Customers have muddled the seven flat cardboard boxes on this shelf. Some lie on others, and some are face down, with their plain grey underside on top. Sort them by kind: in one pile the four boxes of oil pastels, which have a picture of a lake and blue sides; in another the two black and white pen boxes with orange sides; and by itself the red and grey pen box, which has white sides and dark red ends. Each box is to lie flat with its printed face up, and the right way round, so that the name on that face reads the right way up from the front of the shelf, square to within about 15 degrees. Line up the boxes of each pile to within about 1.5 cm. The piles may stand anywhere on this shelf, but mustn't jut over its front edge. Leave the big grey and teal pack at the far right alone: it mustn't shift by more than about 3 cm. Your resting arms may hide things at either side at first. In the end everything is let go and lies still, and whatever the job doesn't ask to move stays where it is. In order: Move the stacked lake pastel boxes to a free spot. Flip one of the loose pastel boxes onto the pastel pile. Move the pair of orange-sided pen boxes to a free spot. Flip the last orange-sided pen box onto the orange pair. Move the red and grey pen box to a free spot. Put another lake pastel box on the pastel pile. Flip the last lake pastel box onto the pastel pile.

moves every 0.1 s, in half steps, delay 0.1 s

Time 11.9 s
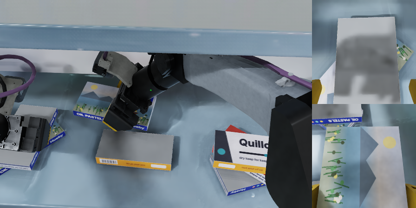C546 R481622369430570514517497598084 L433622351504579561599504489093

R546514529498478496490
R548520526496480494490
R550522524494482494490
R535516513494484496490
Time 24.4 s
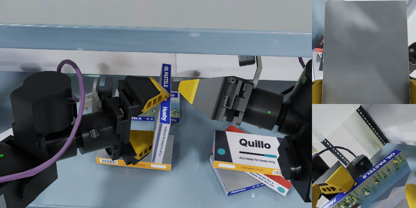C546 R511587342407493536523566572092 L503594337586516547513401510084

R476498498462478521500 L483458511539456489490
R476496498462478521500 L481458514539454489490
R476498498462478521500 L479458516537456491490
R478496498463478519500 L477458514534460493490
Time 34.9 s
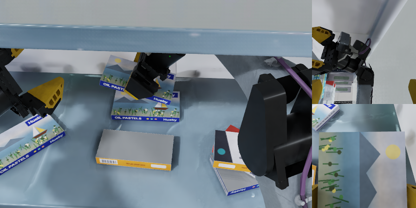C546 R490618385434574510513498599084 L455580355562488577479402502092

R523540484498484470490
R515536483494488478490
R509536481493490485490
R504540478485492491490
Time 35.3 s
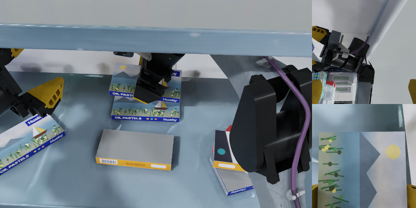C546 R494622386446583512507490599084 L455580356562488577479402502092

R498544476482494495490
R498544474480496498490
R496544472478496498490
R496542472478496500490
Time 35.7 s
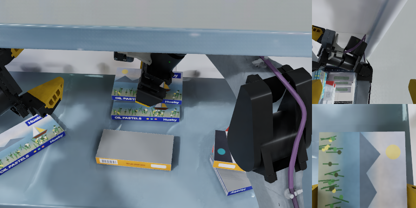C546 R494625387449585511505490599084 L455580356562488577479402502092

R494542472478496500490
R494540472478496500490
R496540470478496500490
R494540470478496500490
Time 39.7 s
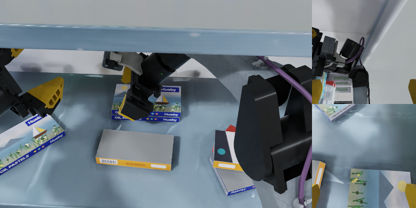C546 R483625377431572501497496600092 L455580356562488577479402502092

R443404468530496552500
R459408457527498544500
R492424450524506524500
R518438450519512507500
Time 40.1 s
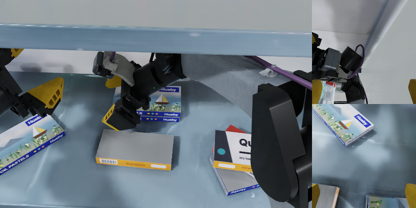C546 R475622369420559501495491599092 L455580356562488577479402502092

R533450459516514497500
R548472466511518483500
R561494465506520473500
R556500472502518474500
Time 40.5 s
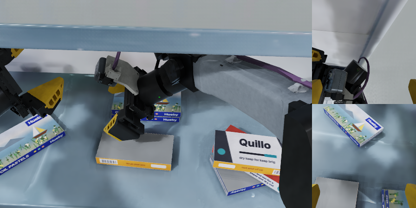C546 R479619361421561506498488599092 L455580356562488577479402502092

R562508467500518470500
R562510467502518468500
R554506470502516474500
R550502472504514476500
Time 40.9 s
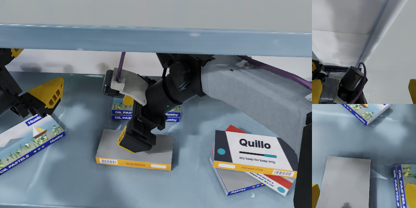C546 R487623356431572507503493600092 L455580356562488577479402502092

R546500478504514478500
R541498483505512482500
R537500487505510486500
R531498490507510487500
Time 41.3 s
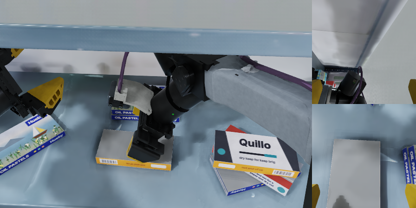C546 R492626352439579508505495600092 L455580356562488577479402502092

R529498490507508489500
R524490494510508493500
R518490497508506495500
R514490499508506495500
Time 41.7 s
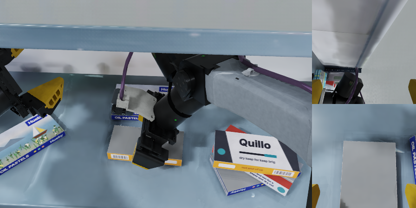C546 R494629351443582507507496600092 L455580356562488577479402502092

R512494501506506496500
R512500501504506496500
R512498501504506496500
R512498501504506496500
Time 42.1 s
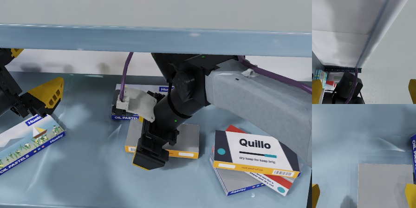C546 R494629350444582507507496600092 L455580356562488577479402502092

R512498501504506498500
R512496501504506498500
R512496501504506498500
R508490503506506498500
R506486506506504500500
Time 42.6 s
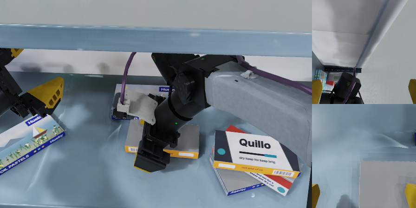C546 R495631350445583507507497600092 L455580356562488577479402502092

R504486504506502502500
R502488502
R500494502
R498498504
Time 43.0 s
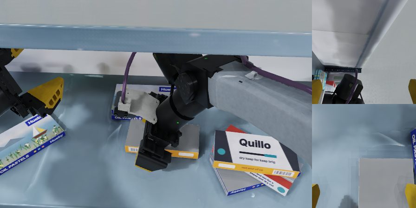C546 R496629350446583509508494599092 L455580356562488577479402502092

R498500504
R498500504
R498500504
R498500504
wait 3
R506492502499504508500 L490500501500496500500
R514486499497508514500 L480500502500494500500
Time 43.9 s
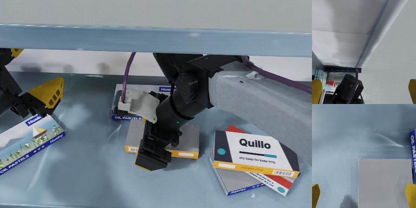C546 R496629350445583510509494599092 L455580356562488577479402502092

R527472492492514527500 L474500504500490500500
R535454491491518537500 L474500504500490500500
R547440488493518543500 L478500502500492500500
R553436484493516545500 L476500502500492500500
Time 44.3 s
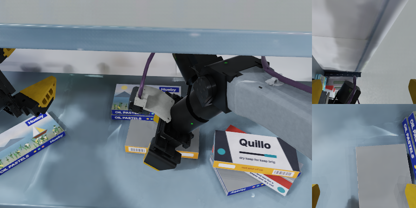C546 R502627350439578513518498598092 L451580356558488580478402501092

R541450483495510537500 L482500501500494500500
R545460480498502526500 L492500501
R552470478499496518500
R568474473501496512500
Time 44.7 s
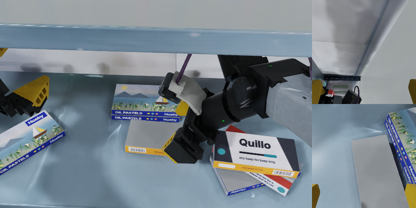C546 R511620349429568519527501596092 L448580356555488582478402500092

R577482464502490502500
R577488454504484496500
R561494455502482494500
R559490459505480490500
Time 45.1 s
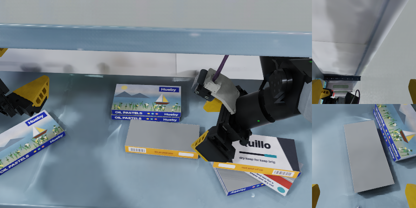C546 R525619348430568523529498596092 L448580356555488582478402500092

R555484462509478489500
R544480469509480491500
R540484469507482491500
R532486469505482492500
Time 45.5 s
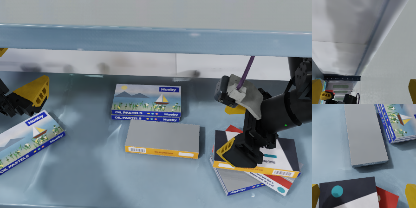C546 R535618346434571523524491597092 L448580356555488582478402500092

R534488473503486490500
R522488478502488494500
R518492479500490494500
R516492479498490494500
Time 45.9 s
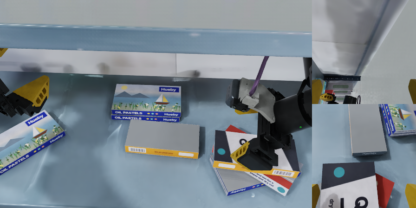C546 R540617345436573523519485597092 L448580356555488582478402500092

R519492481498492494500
R515492483498494496500
R513496483496494498500
R513500483496494498500
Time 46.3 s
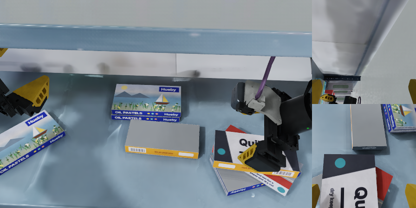C546 R543617345438575524516482597092 L448580356555488582478402500092

R509504483492494499500
R503506484490496501500
R499506484488496503500
R499504484488498503500
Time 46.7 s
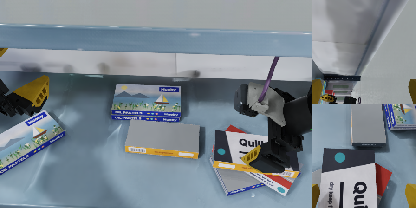C546 R544617345439575524515480597092 L448580356555488582478402500092

R499504484488498503500
R499506484486498503500
R499504484486498503500
R499504486488498503500
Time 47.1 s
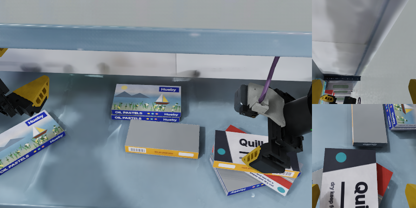C546 R544618344439575523514482597092 L448580356555488582478402500092

R499500492492498503500
R500496496
R498494498
hold
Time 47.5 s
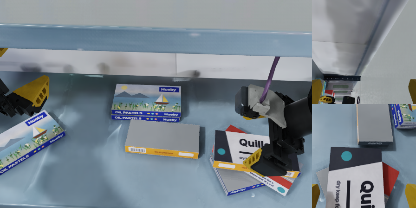C546 R544618342438576519514486598092 L448580356555488582478402500092

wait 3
R498500500
R498502500
R500504498
R500506496
R498518496494500502500
R498528496488500503500
R498528496488500503500
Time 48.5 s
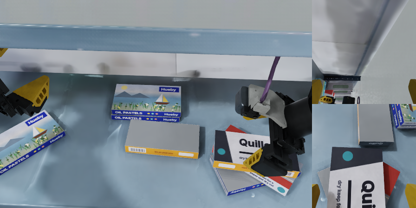C546 R544618342438576519513487598092 L448580356555488582478402500092

R498532494486500503500
R497532492486500503500
R497534490486500503500
R497534488486500503500
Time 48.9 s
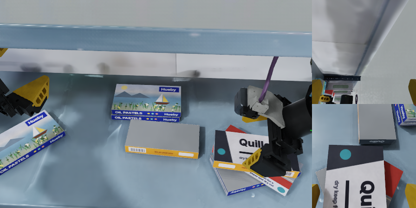C546 R545621343437576515513491599092 L448580356555488582478402500092

R497534488486500503500
R497532490486500503500
R497534490486500505500
R497528488488500503500
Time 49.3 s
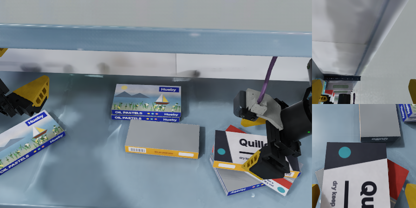C546 R545624343436576512513495599092 L448580356555488582478402500092

R497522488490500503500
R497516490494500502500
R497516490494502502500
R497516490494500502500
R497516488494500502500
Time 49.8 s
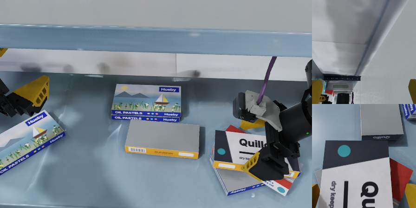C546 R544625342436576510513498599092 L448580356555488582478402500092

R497512492
R498508496
hold
hold
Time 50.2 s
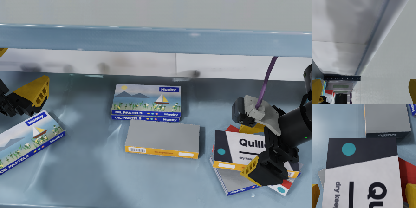C546 R544627341436576508513501599092 L448580356555488582478402500092

hold
hold
hold
hold
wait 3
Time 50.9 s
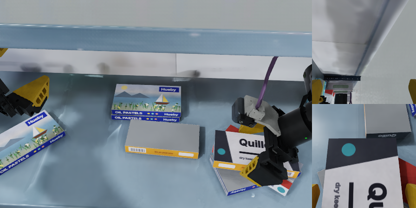C546 R544627341435576509513500599092 L448580356555488582478402500092

hold
hold
R500500500500500500460
R500500500500500500460
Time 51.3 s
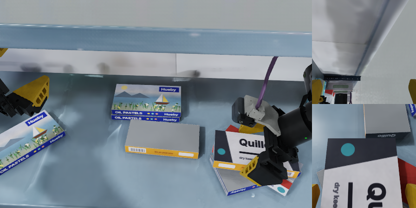C546 R544627341435576509513500599083 L448580356555488582478402500092

R500500500500500500460
R500500500500500500460
R500500500500500500460
R500500500500500500460
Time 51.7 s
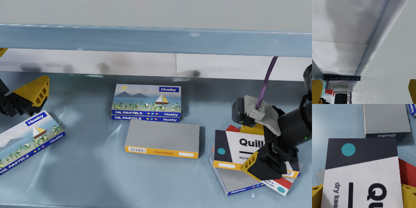C546 R544627341435576509513500599072 L448580356555488582478402500092

R500488500
R500476500
R496464498
R492450499
R471452494500504502490
R451458488498506502490
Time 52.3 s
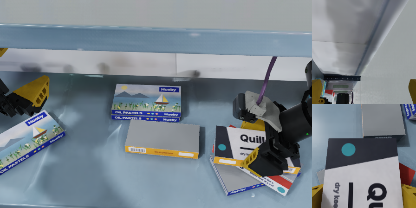C546 R544624342436576510514498599072 L448580356555488582478402500092

R424464480498508504490
R410462481504510506490
R431468487506512506490
R432472497506516506490
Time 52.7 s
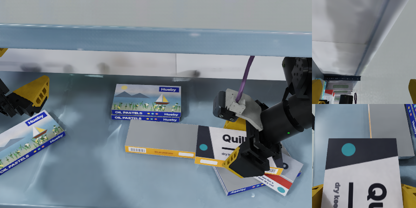C546 R533621338435575508514501599072 L448580356555488582478402500092

R426474502506518506490
R416476500508516503490
R416474504512518503490
R419472510514522503490
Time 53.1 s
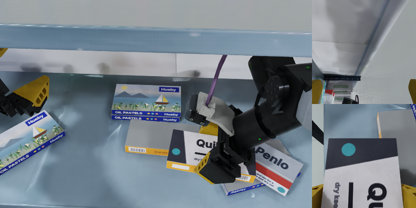C546 R520621335433574509516503599072 L448580356555488582478402500092

R417474514514522503490
R413472519516522505490
R413470523518522505490
R412470523519522507490
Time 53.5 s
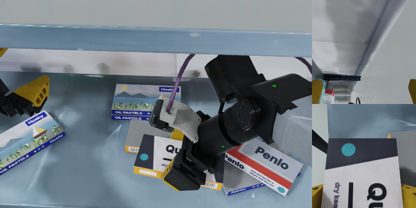C546 R507621332434574510519503598072 L448580356555488582478402500092

R410470525519520507490
R408476527519520509490
R406480531517518507490
R402482536517514509490
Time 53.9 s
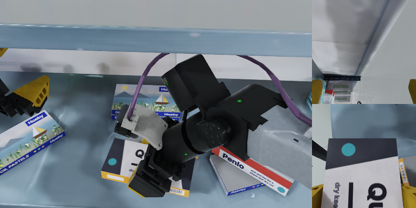C546 R493622330434574513521502598072 L448580356555488582478402500092

R401480538519508509490
R403470540521504512490
R403472544521492514490
R409478545519484515490
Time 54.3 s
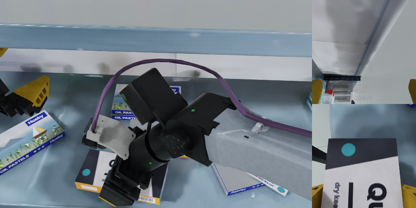C546 R481628329437577510519503598072 L448580356555488582478402500092

R427476542519486515490
R438476531517480515490
R446472524517478515490
R448474526517478515490
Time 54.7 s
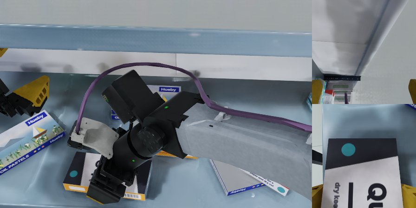C546 R475633333437578505513504599072 L448580356555488582478402500092

R456482525517482515490
R464484523515486513490
R468480523513492511490
R470480522513496511490
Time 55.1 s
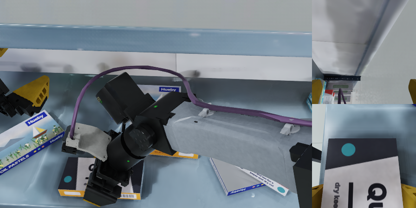C546 R472636333437577499504505600072 L448580356555488582478402500092

R474482524511498509490
R476488522511498507490
R478492522508500505490
R480498522506500504490
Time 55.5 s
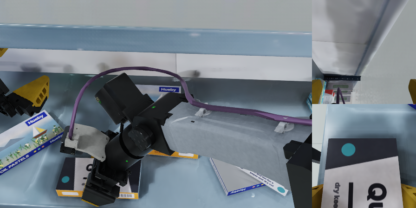C546 R470637333435576498502504600072 L448580356555488582478402500092

R483498519506500502490
R485496519506502502490
R489496517506502500490
R489496517506502500490
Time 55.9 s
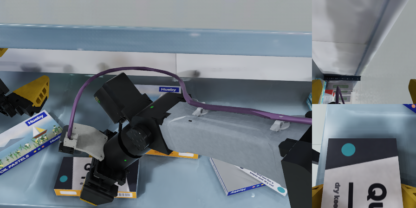C546 R470637334435576498501504600072 L448580356555488582478402500092

R489496517506502500490
R489496517506502500490
R491496515506502500490
R495496510506502500490
R497496508506502500490
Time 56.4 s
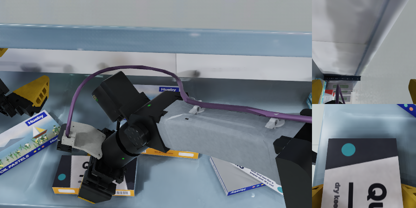C546 R468637335435576498501504600072 L448580356555488582478402500092

R499496508506504500490
R499496508506504500490
R499496508
R500496506
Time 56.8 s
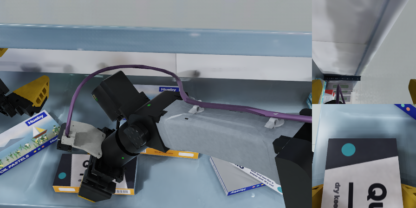C546 R469637336435576500502502600072 L448580356555488582478402500092

R500496502
R498496500
R498496498
R498496498
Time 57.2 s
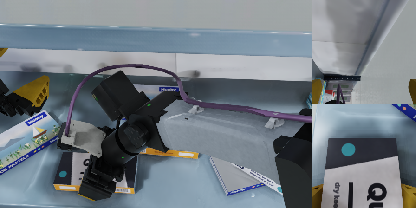C546 R469637336435576501503501600072 L448580356555488582478402500092

R498496498
R498496498
R498496496
R498496496
R500496496
R500496498498498502522
R500496496498498502522
R500496496500498502520
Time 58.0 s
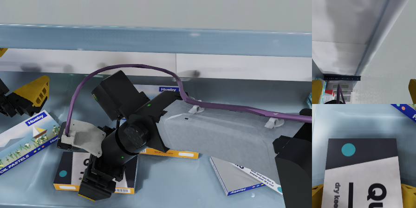C546 R469637337435576502504501600082 L448580356555488582478402500092

R498496496
R498496496
R500496496
R500482498502498504500
R498466496505498508500
R498450498509498511500
R498434498511498513500
R498436498511498513500
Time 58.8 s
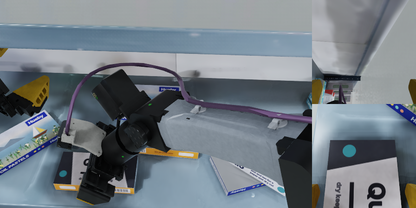C546 R469635337434575503504500600092 L448580356555488582478402500092

R498446498509498511500
R504454498507498510500
R510454495507498508500
R527454492507500508500
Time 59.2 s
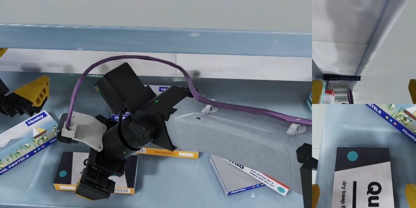C546 R469630336432573505503496600092 L448580356555488582478402500092

R545458488506500506500
R571470488
R594490493502502496500
R605508504499502488500
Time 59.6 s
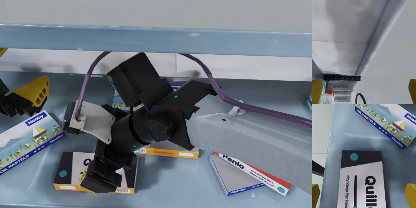C546 R473622336427568510505491600092 L448580356555488582478402500092

R603516508499500484500
R599518512497498484500
R597522515497498482500
R595520515495498482500
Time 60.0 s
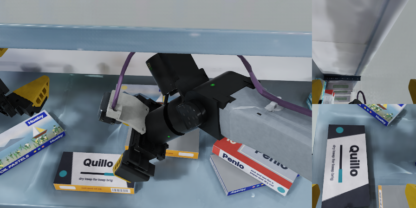C546 R488621342431571514509489599092 L448580356555488582478402500092

R592516517497496482500
R565508507497494486500
R561504515497494486500
R564508521495494486500
